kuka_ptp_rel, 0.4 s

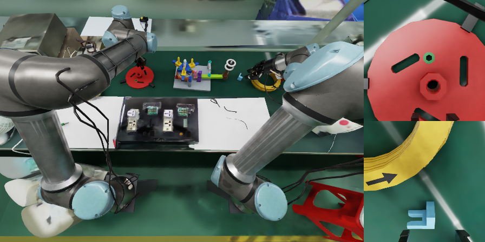R joints 56 -58 96 -124 -52 -97, 680 -410 68, 30 54 -79, -88 48 0, 50. L joints 77 -51 75 -113 -90 25, 732 271 75, 0 0 -100, 61 79 0, 31. Camera 76 1 753, 38 0 -93, 1 -100 0

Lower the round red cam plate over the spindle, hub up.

R: GRIP(49.7)
L: PTP_REL {A1 -0.05, A2 0.04, A3 -0.05, A4 0.00, A5 0.00, A6 -0.03}
L: GRIP(31.9)
